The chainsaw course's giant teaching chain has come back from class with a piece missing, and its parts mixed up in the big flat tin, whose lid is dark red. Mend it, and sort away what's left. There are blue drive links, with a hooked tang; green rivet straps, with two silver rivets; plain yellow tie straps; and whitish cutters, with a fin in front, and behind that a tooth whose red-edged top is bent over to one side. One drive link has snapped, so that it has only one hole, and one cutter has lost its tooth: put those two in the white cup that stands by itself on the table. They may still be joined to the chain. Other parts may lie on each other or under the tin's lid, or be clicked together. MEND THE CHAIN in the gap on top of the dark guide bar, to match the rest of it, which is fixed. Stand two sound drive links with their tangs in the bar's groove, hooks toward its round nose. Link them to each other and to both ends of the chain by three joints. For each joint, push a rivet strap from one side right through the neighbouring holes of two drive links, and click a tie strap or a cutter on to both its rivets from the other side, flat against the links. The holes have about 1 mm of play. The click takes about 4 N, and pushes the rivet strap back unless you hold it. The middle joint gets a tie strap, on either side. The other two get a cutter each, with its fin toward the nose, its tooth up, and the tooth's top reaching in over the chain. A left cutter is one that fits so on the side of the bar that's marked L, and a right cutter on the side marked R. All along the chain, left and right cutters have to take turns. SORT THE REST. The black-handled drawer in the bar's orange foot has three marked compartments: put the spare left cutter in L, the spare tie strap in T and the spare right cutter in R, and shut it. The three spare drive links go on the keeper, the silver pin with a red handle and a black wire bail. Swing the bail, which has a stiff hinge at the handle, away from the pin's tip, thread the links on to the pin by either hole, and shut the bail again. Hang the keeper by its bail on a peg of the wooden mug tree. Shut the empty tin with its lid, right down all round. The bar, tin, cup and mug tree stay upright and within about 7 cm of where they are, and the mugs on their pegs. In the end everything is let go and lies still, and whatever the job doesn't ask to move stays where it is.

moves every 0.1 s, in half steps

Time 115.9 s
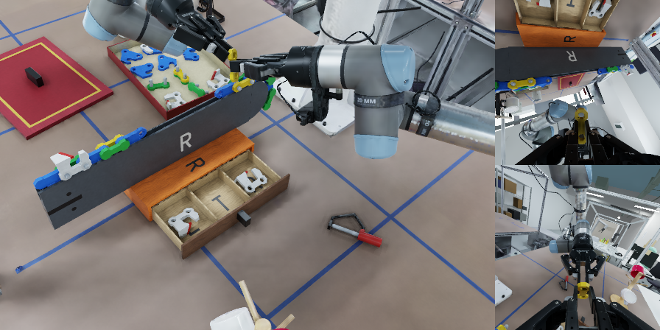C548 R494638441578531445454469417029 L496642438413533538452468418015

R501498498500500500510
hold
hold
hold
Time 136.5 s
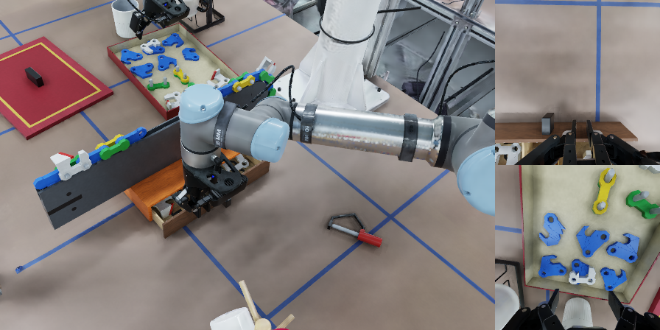C548 R433711562477595521433500426088 L482716403499600499426499433023

L476500527
L480500523
L482500521
L484500518
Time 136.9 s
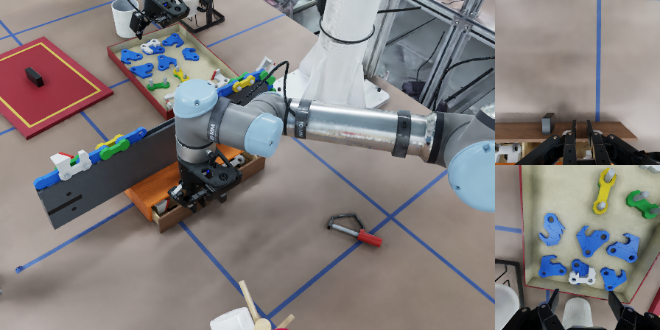C548 R433711562477595521433500426088 L480716406500600499426499433023

L484500518
L486500517
L487502515
L487502515
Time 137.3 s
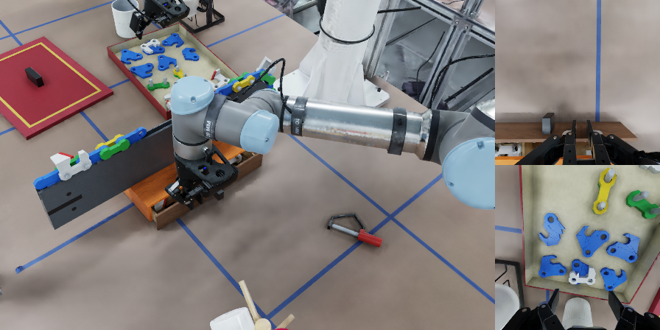C548 R433711562477595521433500426088 L478716408500600499426499433023

L488502514
L489500512
L491500511
L491500511
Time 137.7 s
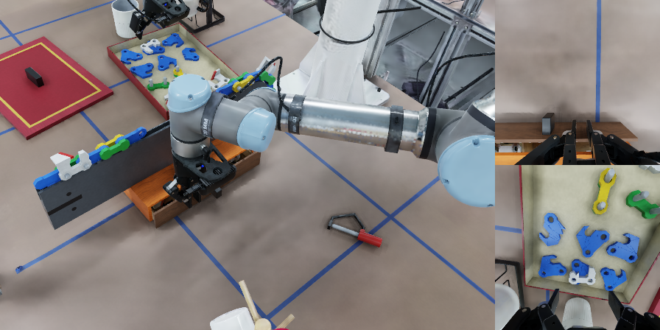C548 R433711562477595521433500426088 L477716409500600499426499433023

L492500509
L491500508
L491500508
L493500508
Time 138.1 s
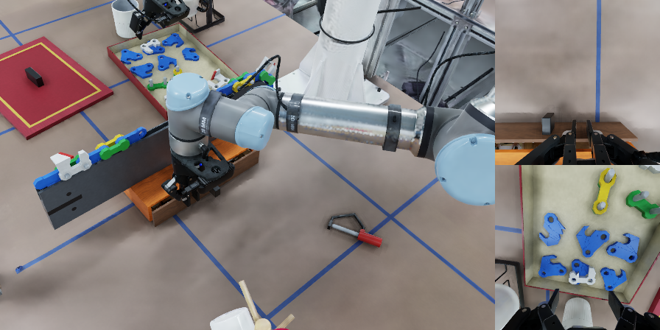C548 R433711562477595521433500426088 L476716410500600499426499433023

L493500508
L493500508
L493500508
L492500509
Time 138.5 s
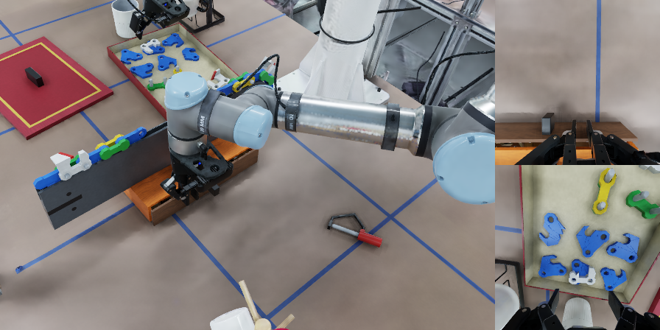C548 R433711562477595521433500426088 L475716411500600499426499433023

L492500509
L492500509
L493500508
L495500506
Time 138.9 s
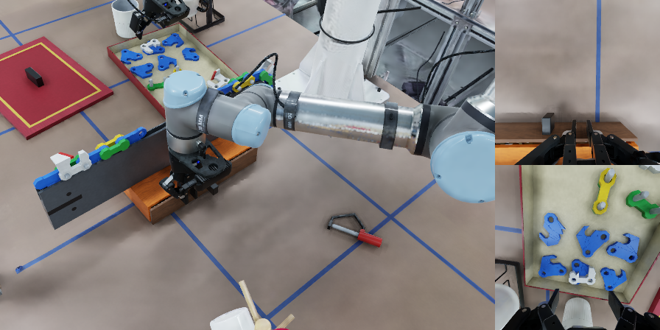C548 R433711562477595521433500426088 L475716411500600499426499433023

L496500505
hold
hold
hold
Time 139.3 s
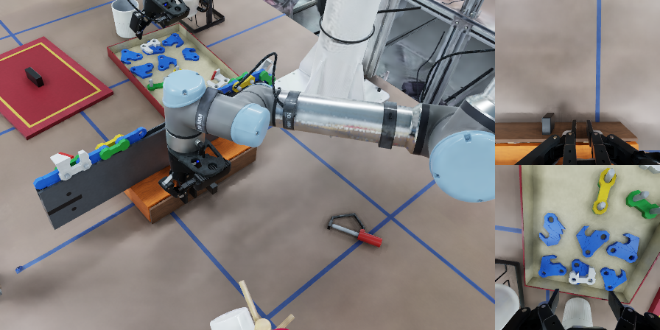C548 R433711562477595521433500426088 L474716412500600499426499433023

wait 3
L500500500
L499500502
hold
L497500503
L497500503
L497500503
L497500503
L497500503
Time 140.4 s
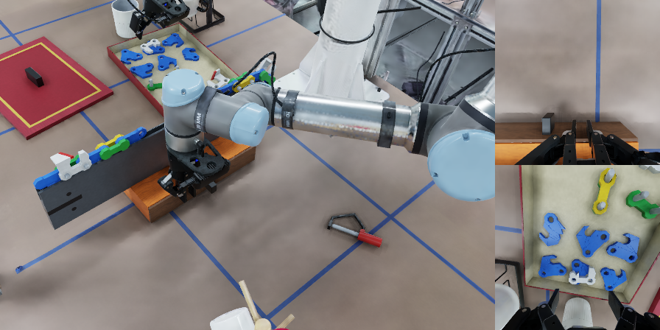C548 R433711562477595521433500426088 L474716413500600499426499433023

L497500503
L497500503
L500500500
hold
L501500498
hold
L511468488
L521438479
L521440479
L518450476
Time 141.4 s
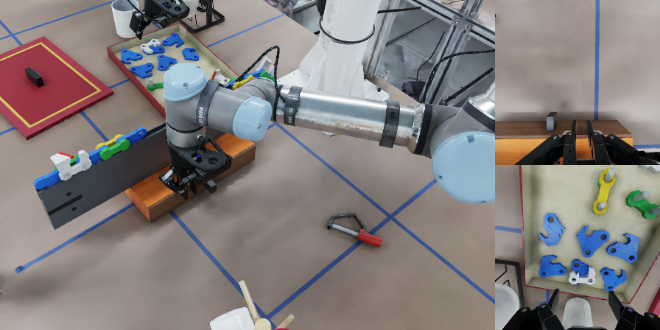C548 R433711562477595521433500426088 L475712412499600499425499433023

L513470482
L508484488
L504492490
L502496491
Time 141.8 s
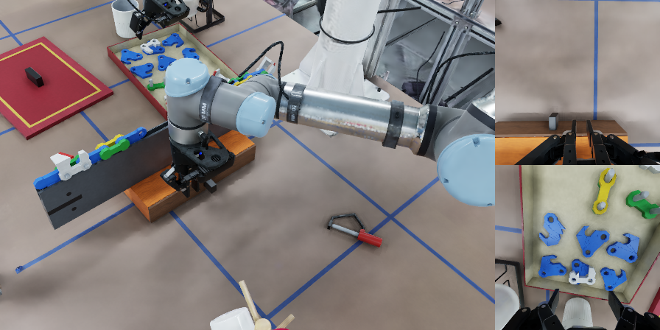C548 R433711562477595521433500426088 L476709411499600499425499433023

L502498491
L502500494
hold
hold
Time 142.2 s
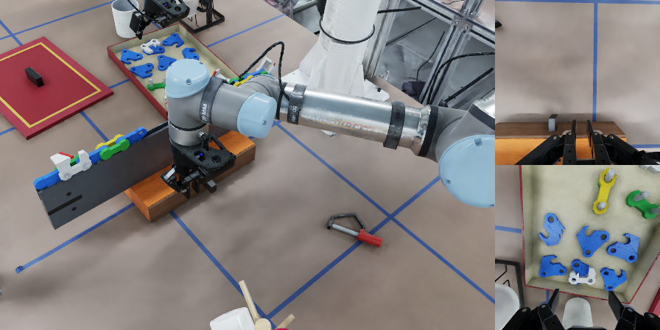C548 R433711562477595521433500426088 L476708410500600499426499433023

hold
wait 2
L503478518505494512500
L506454532510486525500
L510432546517478536500
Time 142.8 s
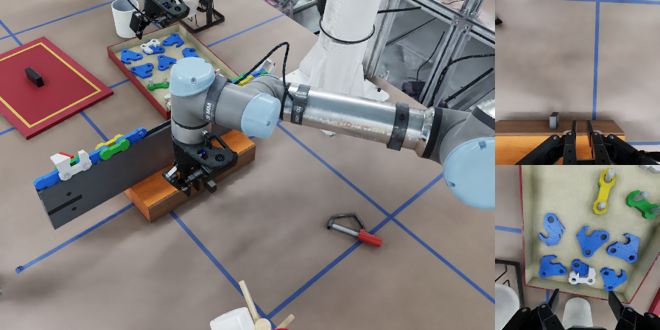C548 R433711562477595521433500426088 L476706411495600501427497431023

L515418556519472543500
L516412561520470547507
L517406563522468548507
L519404564523468549507
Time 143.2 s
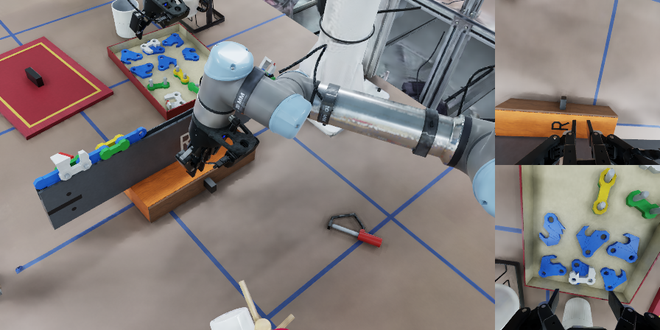C548 R433711562477595521433500426088 L478697416479598506436491424023

L519402564525468551507
L519402564526470549500
L519402564529470549500
L519402564532472549500
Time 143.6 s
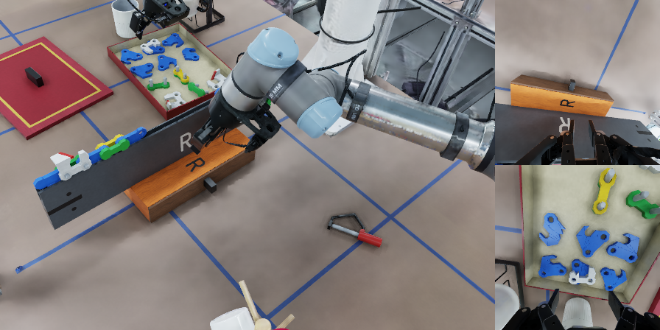C548 R433711562477595521433500426088 L480685425455589512451487414030

L519400564533472547500
L519400564535474549500
L519400564536474547500
L519400564536476547500
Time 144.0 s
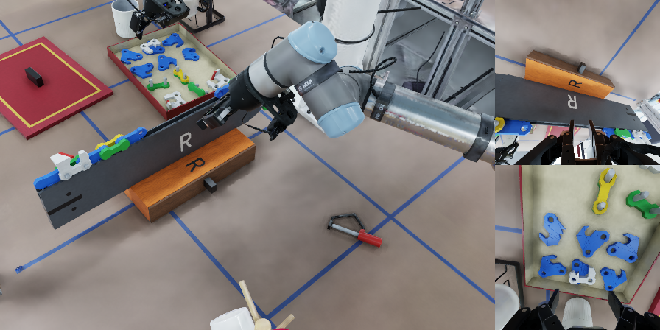C548 R433711562477595521433500426088 L482673432437576517463490407030

L520400565539476547500
L520400565540478545500
L521400564540480545500
L520398562543482545500
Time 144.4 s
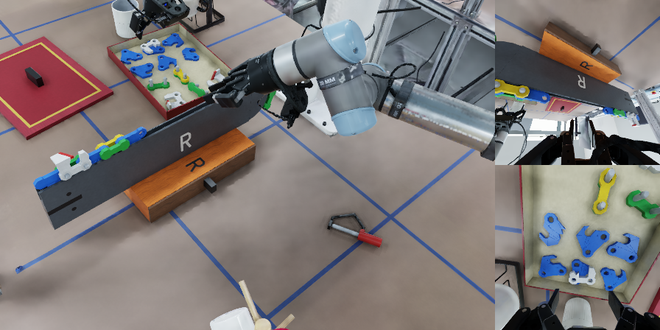C548 R433711562477595521433500426088 L484661440422559521473499404030

L520398562543484545500
L521398561543484545500
L521400561544486544500
L521400561546486545500
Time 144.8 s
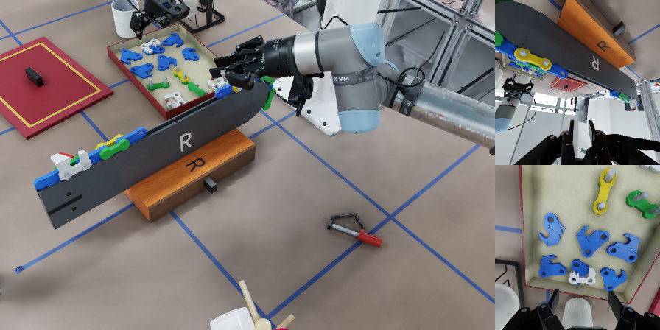C548 R433711562477595521433500426088 L486649447411539524479512403030

L521400561546486545500
L517424547535490533500
L512450532523492523500
L508472518514496512500
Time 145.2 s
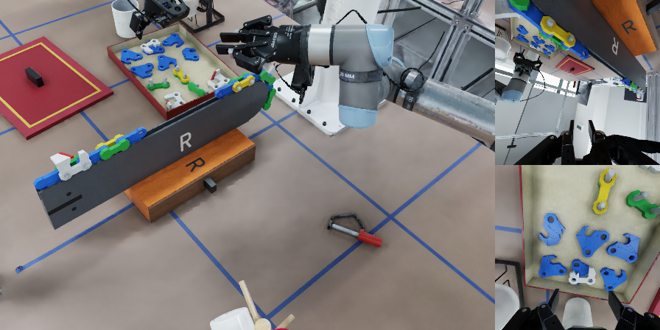C548 R433711562477595521433500426088 L488639452406522525480523405030

L505486510508498507500
L502494504
L500498503
hold
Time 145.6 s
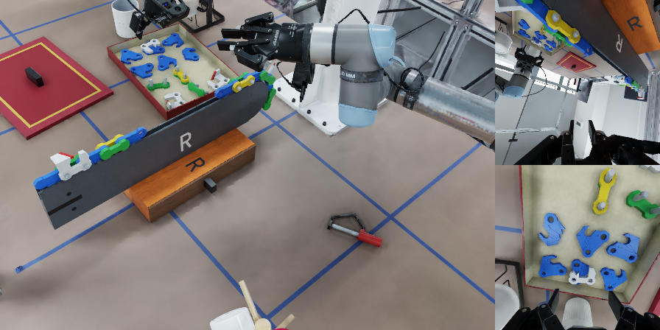C548 R433711562477595521433500426088 L489638453405519524481525405030

hold
hold
hold
R497512503498500499486
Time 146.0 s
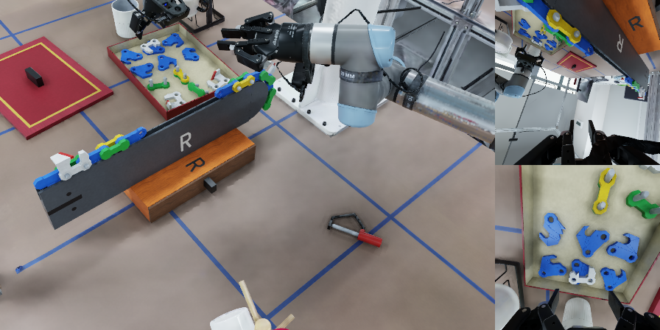C548 R433711562477595521433500426088 L489638454405518525480525405030

R495522506498500499486
R495526506498500499486
R494534510
R494538510500500500495
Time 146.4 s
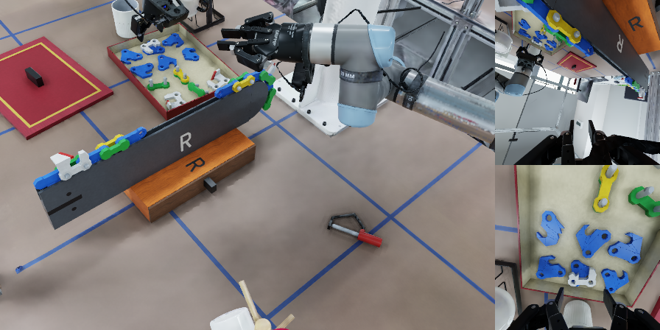C548 R432713562477595521433500426074 L489638454405518525480525405030

R495532509
R493530508
R493528508
R495526506
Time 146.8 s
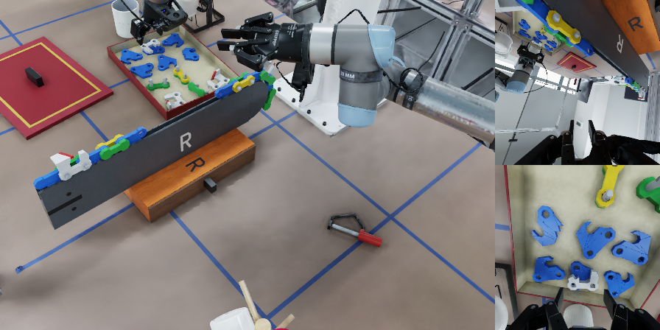C548 R431717564477595521432500426074 L489638454405519525480525405030

R495526506
R496522505
R497520503
R497518503
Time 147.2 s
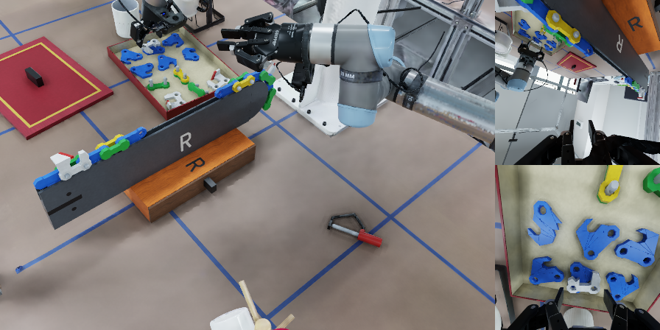C548 R431720564477595521432500426074 L488638453405519525480525405030

R499516502
R497514500
R497512500
R497508500
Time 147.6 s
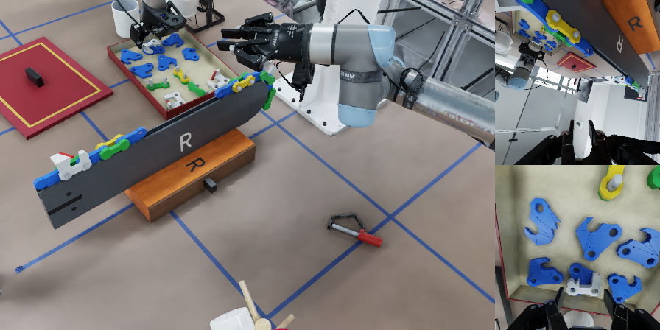C548 R430721565477595521432500426074 L489638453405519525480525405030

R500506500
R500504500
hold
R501502498500500500460
